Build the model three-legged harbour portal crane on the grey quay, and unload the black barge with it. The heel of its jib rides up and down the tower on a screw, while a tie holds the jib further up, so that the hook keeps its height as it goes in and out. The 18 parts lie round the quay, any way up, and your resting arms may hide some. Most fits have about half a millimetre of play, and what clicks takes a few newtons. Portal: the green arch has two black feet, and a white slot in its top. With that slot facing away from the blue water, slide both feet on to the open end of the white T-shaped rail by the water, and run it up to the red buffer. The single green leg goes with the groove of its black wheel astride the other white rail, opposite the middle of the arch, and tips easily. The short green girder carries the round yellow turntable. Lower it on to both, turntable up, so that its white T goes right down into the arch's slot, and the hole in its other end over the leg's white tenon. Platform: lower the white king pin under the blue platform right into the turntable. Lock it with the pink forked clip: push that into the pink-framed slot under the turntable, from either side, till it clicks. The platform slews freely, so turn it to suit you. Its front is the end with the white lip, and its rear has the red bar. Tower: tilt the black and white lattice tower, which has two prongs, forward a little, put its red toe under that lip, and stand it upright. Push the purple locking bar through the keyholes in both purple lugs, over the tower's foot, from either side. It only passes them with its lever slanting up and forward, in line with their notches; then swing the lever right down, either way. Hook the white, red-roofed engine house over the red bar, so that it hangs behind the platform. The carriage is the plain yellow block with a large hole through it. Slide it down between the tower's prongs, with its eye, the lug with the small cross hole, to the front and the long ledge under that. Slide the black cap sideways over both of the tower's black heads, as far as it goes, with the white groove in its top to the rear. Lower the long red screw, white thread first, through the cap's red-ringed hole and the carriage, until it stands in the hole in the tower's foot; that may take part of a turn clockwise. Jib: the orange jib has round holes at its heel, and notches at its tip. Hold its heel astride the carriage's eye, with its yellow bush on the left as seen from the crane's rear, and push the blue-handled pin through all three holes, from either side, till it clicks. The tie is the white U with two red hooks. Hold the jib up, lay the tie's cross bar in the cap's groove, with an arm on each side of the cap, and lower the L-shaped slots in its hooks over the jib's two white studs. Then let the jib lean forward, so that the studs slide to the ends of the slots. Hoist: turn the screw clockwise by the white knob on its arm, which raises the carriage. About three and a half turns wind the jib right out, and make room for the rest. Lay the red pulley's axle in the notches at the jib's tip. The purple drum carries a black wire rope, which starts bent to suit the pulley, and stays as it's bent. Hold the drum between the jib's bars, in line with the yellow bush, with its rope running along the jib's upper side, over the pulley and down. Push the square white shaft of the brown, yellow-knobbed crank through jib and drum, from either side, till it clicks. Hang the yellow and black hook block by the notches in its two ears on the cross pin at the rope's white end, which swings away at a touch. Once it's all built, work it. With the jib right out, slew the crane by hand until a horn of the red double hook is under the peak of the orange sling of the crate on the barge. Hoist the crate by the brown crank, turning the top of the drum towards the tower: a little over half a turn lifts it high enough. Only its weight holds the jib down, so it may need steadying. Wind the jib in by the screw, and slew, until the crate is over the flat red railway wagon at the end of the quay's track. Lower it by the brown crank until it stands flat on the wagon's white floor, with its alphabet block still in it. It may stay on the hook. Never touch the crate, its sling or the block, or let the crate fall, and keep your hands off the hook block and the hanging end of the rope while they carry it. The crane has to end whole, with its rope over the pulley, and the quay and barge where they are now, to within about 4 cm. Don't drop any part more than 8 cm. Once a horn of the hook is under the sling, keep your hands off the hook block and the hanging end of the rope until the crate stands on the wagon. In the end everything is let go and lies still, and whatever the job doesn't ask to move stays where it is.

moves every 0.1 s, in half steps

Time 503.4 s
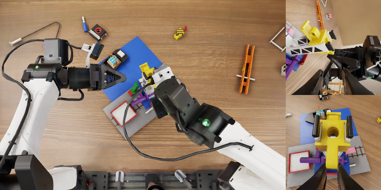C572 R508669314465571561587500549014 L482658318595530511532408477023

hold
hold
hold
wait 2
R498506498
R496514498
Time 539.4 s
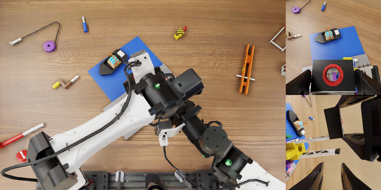C572 R513663306442511580510403521024 L491659319467570564589500546054

hold
hold
L496500498
L494500498500500500490
L492500495
L492500495
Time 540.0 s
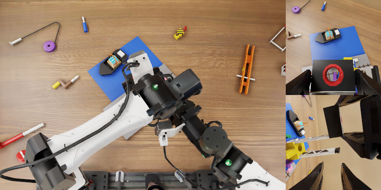C572 R513663306442511580510403521024 L490659319468570564589499546054

L492500495
L494500498
L496498500
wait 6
L496500498
L494500498
L492502495
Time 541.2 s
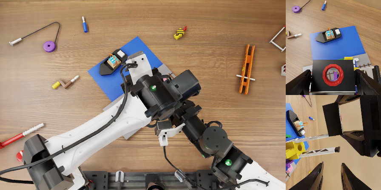C572 R513663306442511580510403521024 L490660318468570563589500546054

L490502495
L492496499
L494488502
L496486504
L496488504
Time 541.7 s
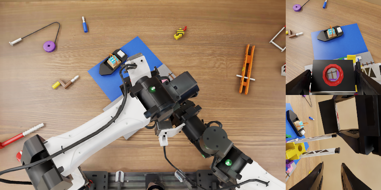C572 R513663306442511580510403521024 L489661317467571562589501545054

L496490504
L498490504
L498490504
L498492504
L498492504
L500494504
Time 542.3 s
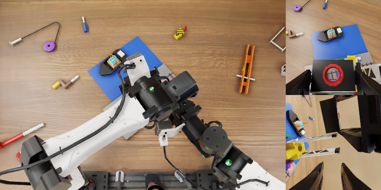C572 R513663306442511580510403521024 L489660317468571563589501545054

L500496504
L500496502
hold
hold
hold
L504498504496504496490
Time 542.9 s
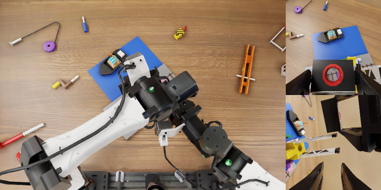C572 R513663306442511580510403521024 L488660318467570563589500546054

L505498508494506494490
L506498504494506496490
L508502499494506498490
L510502497494506498490
L508502497494504496490
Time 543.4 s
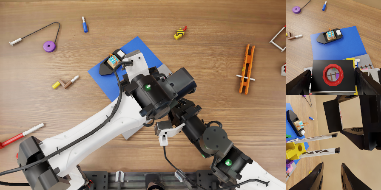C572 R513663306442511580510403521024 L488659319468571563589500545054

L508502497496504496490
L508502499496504496490
L506500498
L504502498
hold
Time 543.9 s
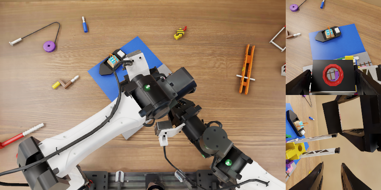C572 R513663306442511580510403521024 L489660319471572563590499543054

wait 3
L502496500
L502496498
L502494498
L502496498
L502496498
L502496498
L502496498
L502496498
hold
hold
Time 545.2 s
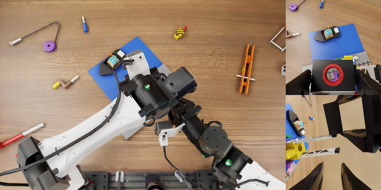C572 R513663306442511580510403521024 L489659319471572563590498543054

hold
hold
L498500500502500504490
L498500500506500506490
L498500500506500506490
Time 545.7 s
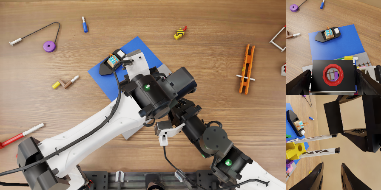C572 R513663306442511580510403521024 L489659319471572563590498544054

L498502500504500506490
L498504498
L498506498
L500506498
L498506500
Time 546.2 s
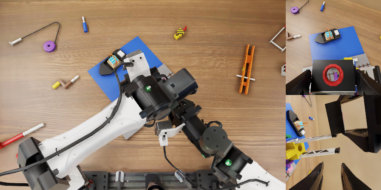C572 R513663306442511580510403521024 L489658319470570565590498544054

L498508500
L498508498
L498508498
L498508498
L498508498
L498508498
L500508500
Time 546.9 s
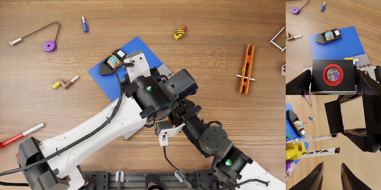C572 R513663306442511580510403521024 L489659319469570565590499544054

L500506500
L500504500
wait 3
L504502502
L506502502
L508502503
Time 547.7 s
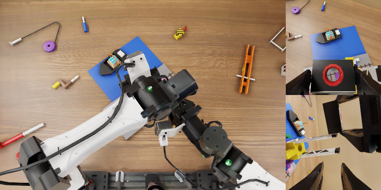C572 R513663306442511580510403521024 L489660319469570564590500544054

L510500505
L512496505
L512494505
L514492507500500494490
L516490507503500492490
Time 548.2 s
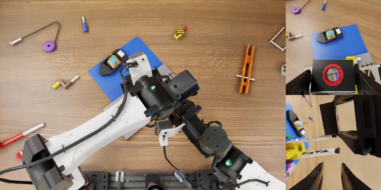C572 R513663306442511580510403521024 L489661319467570563590503544054

L516488507503500492490
L514488507500500494490
L514488507501500492490
L514486507503500492490
L514486505503500492490
L512488505503500492490
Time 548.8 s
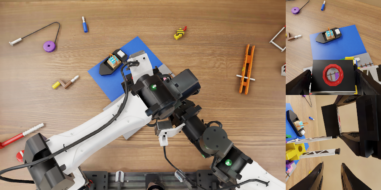C572 R513663306442511580510403521024 L490660319468570564590502544054

L508494503
L504498500
L504498500
L504498500
L504498500
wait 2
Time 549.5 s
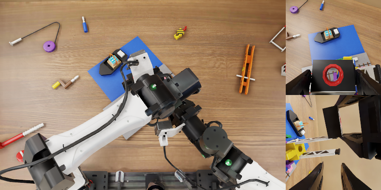C572 R513663306442511580510403521024 L491660319469571564590500544054

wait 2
L500498502498498500490
L500496502496498500490
L498496504
L494500504
L494502502
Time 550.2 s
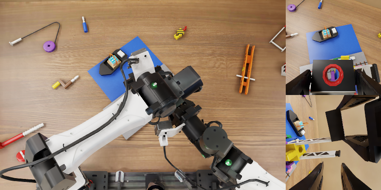C572 R513663306442511580510403521024 L492659320471572563590498544054

L494500498
L494502498
L496502498
L496504500
L494506500
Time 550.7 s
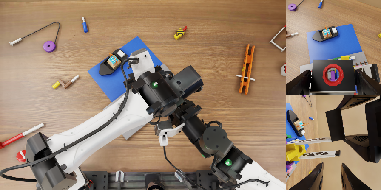C572 R513663306442511580510403521024 L492659320470572563590498544054

L492506501
L492506503
L490506505
L490504505
L492504501
L494504498
L494504500
L494504500
L494504500
L494504500
L494504500
L494504500
L494504500
L494504500
L496502500
L496502500
hold
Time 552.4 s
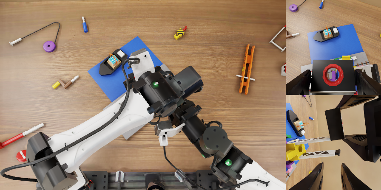C572 R513663306442511580510403521024 L492659319469572562590500545054

hold
hold
L502500502502500504490
L506500502504500506490
L504496506504498504490
L501494510
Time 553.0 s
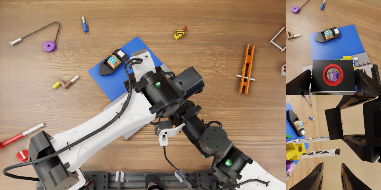C572 R513663306442511580510403521024 L492659319467571563589502545054

L504494506
L506494500
L506496498
L508498499
L506500502
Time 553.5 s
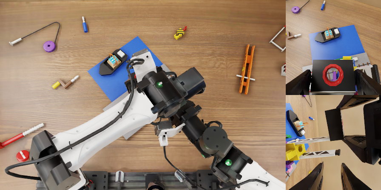C572 R513663306442511580510403521024 L492659319467571563589502545054

L504502504
L502504506
L499504508
L497502510
L497502510
L502500504
L504500500
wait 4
L506500504502500502490
L512500507504500502490
L512500507
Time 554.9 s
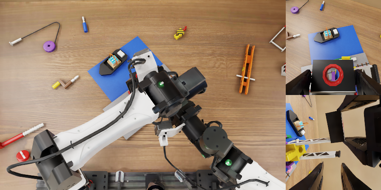C572 R513663306442511580510403521024 L493659320467570563589501545054

L512500507
L513500509506498504490
L514502507506498502490
L510502507
L508504507
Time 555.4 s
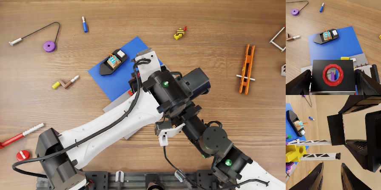C572 R513663306442511580510403521024 L494658320466569564589503545054

L508504507
L508504507
L508504507
L508504505
L506504502
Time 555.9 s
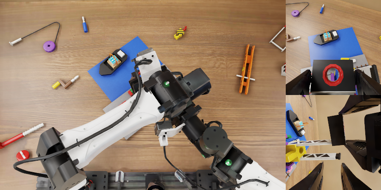C572 R513663306442511580510403521024 L495658320465568565589503545054

L506504502
L506504502
L506504502
L506504502
L506504502
L506504502
L506504502
L506504502
L512504505500500500490
L517504509
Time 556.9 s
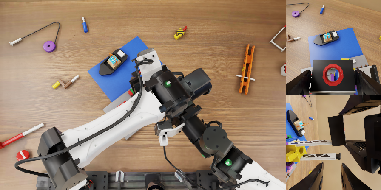C572 R513663306442511580510403521024 L495658321464567565589504545054

L523504512
L527504514500500500490
L525504510
L527506512
L531506512
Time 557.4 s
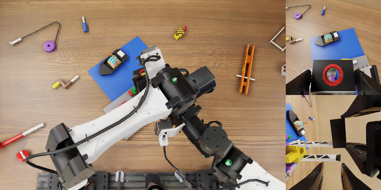C572 R513663306442511580510403521024 L496658322462567564589508545054

L533506514
L537506515502500494490
L541508517502500494490
L541508517505500490490
L537508515505500488490
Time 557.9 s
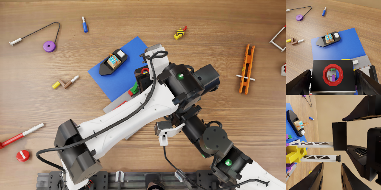C572 R513663306442511580510403521024 L497658323459566563588512545054

L535508513505500488490
L533508512505500486490
L533508510505500486490
L531508510505500486490
L529508510505500486490
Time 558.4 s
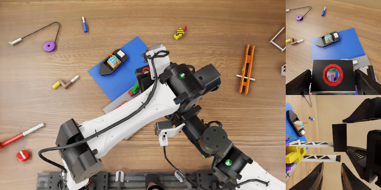C572 R513663306442511580510403521024 L498658323459566563588512545054

L529508510505500486490
L529508510505500488490
L527508510505500488490
L527508510505500488490
L528508508505500488490
L528508508505500488490
L527508510505500488490
L527508510505500488490
L528508508505500488490
L528508508505500488490
L528508508505500488490
L524508508505500486490
L518506505505500484490
L510506505503498484490
L504506504503498486490
L504506504503498486490
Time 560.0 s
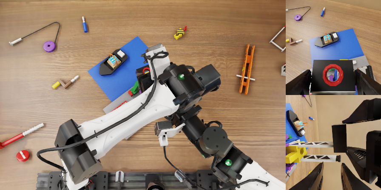C572 R513663306442511580510403521024 L498658323460566564589510545054

L506506502501496490490
L508504501498496496490
L510504501501494490490
L512504503505494486490
L508506503505496482490
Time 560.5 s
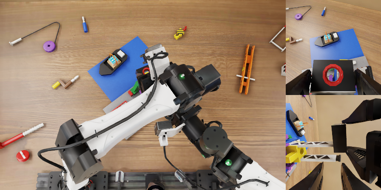C572 R513663306442511580510403521024 L498658323460566563588509547054

L506506504505500482490
L504506504503504484490
L504508504501508488490
L506506504496508496490
L506506504494508500490
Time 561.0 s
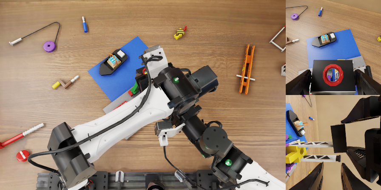C572 R513663306442511580510403521024 L498658323463566566590506544054

L508506503494504502490
L512504501492500503490
L512504501496498498490
L510504501501496488490
L506506498501496488490
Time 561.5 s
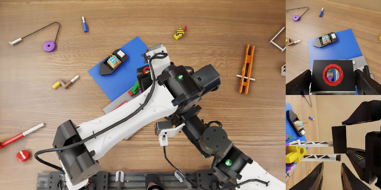C572 R513663306442511580510403521024 L499658323461566565589509544054

L506506498501496488490
L506506498499498490490
L506504498499498490490
L506506498499498490490
L506504498499498490490
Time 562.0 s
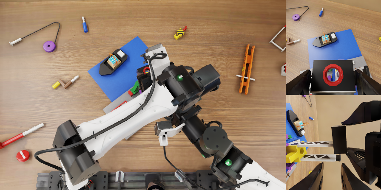C572 R513663306442511580510403521024 L499658323461566565589508545054

L506504498499500492490
L506504500499500492490
L506504498499500492490
L504504498499500492490
L504504498499500492490
L504504498499500492490
L504504498499500492490
L512506503499500492490
L518506505498500494490
L524506508498500494490
L527506510
L525506510498500494490
L522506508
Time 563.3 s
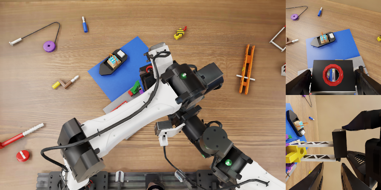C572 R513663306442511580510403521024 L501658325462566564589508545054

L526506508
L528506508498500494490
L524506508
L516506503
L514506503
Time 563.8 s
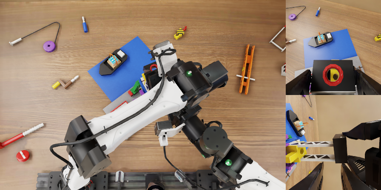C572 R513663306442511580510403521024 L503658326462566565589507545054

L512506501
L510506501
L510506501
L508504501
L508504501
L508506501
L508504501
L508504501
L508506501
L508506501
L508504501
L508504501
L510506501
L512506501498500494490
L512504501498498496490
L510502501496494500490
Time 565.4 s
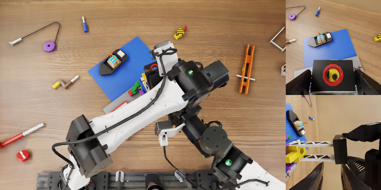C572 R513663306442511580510403521024 L504659326461566564589508546054

L510504501498494496490
L512504499503494488490
L508504499505496484490
L504506500505498482490
L504506500503502482490
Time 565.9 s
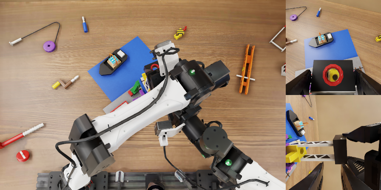C572 R513663306442511580510403521024 L504659326461566564589509545054

L504508502501506484490
L504506502499504490490
L504506500494502494490
L508506499494498494490
L512504497494496498490
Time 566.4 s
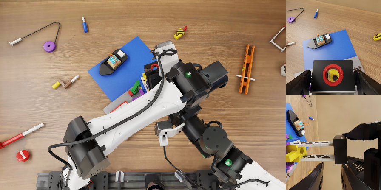C572 R513663306442511580510403521024 L504659326462565566590509542054

L512504497497494492490
L510504499501494486490
L508504497501494486490
L506504496501494486490
L506504496501494486490
L506504496501494486490
L506504496501496486490
L506504496501496486490
L506504496499494486490
L506504496499494486490
L508504497501496486490
L506504496501496486490
L506504496499494486490
L506504496499494486490
L508504497501496486490
L504502498500498494490
L498500500500500500490
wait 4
L494500500500500496490
L490502497502500494490
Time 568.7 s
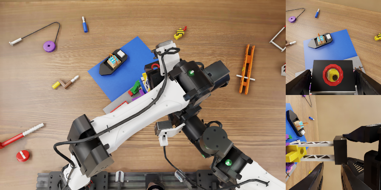C572 R513663306442511580510403521024 L504659327461565565590510543054

L484502495503498492490
L482502493503498490490
L483502491503498488490
L483502491503498488490
L483502491503498488490
